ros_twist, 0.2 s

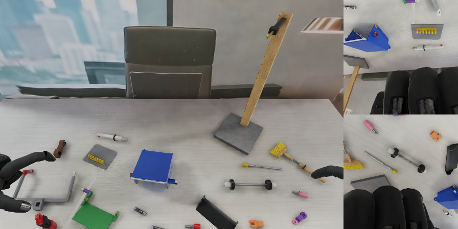R 258 -397 248, -28 37 -89, -96 -7 28, 92, tips -65 -86 195, -56 -215 199, -19 -117 104, -9 -115 98, 5 -116 88. L 306 296 236, -6 -66 -75, 100 -2 -7, 92, tips -70 92 198, -55 207 198, -13 122 113, 1 121 103, 13 122 90. Camera 90 -16 695, 69 -1 -73, -2 -100 0

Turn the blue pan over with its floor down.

right_twist: {linear: {x: 0.078, y: 0.119, z: -0.056}, angular: {x: 0.35, y: -0.13, z: -0.22}}
right_gripper: {position: 0.092}
right_thumb: {thumb_x: 0.000, thumb_y: 0.000, thumb_z: 0.000}
right_index: {index_x: 0.000, index_y: 0.000, index_z: 0.000}
right_middle: {middle_x: 0.000, middle_y: 0.000, middle_z: 0.000}
right_ring: {ring_x: 0.000, ring_y: 0.000, ring_z: 0.000}
right_little: {little_x: 0.000, little_y: 0.000, little_z: 0.000}
left_twist: {linear: {x: 0.000, y: 0.000, z: 0.000}, angular: {x: 0.00, y: 0.00, z: 0.00}}
left_gripper: {position: 0.092}
left_thumb: {thumb_x: 0.000, thumb_y: 0.000, thumb_z: 0.000}
left_index: {index_x: 0.000, index_y: 0.000, index_z: 0.000}
left_middle: {middle_x: 0.000, middle_y: 0.000, middle_z: 0.000}
left_ring: {ring_x: 0.000, ring_y: 0.000, ring_z: 0.000}
left_little: {little_x: 0.000, little_y: 0.000, little_z: 0.000}
